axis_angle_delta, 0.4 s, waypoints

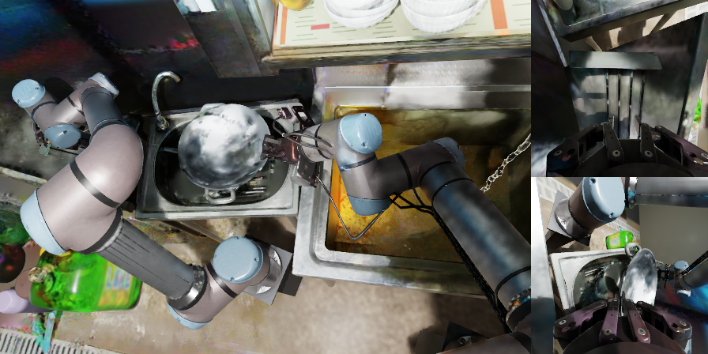R 259 325 198, -13 76 -63, -11 62 78, 6. L 151 998 60, -3 21 -98, -99 -11 0, 45. Camera 0 1 1023, 23 33 -91, 41 -89 -22

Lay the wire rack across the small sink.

right position: 0.0 0.0 0.0; gripper: 0.0
left position: -0.4 1.3 -4.7; rotation: 0.99 0.11 -0.01 0.5; gripper: 4.5
